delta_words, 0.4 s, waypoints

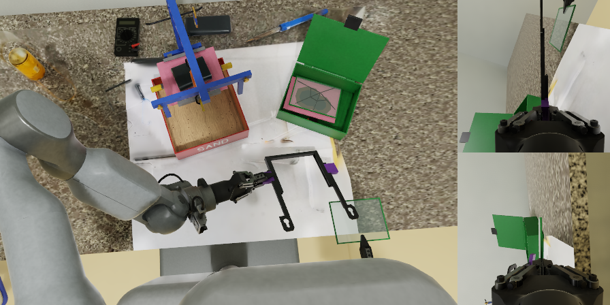R 342 983 19, -10 13 99, -6 99 -14, 3. L 108 942 171, 89 31 32, -16 90 -41, 11. Camera 1044, 0 97 24, 100 0 0

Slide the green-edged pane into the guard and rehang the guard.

R left 118 up 75 away 13 tipnear 16 ccw 8 tipleft 8 close 3 L right 0 tipaway 0 close 11
